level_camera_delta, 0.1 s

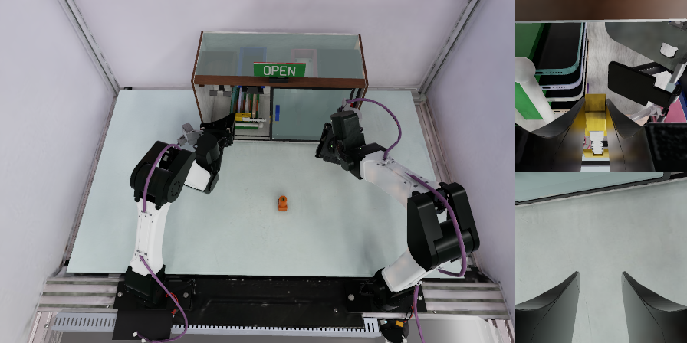R 183 839 565, -11 68 73, 96 27 -11, 37. L -100 848 703, 10 0 99, 1 -100 0, 18. Camera 955, -2 86 51, 100 2 0

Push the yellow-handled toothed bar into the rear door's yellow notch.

R547435528543502481499 L500500500500500500488
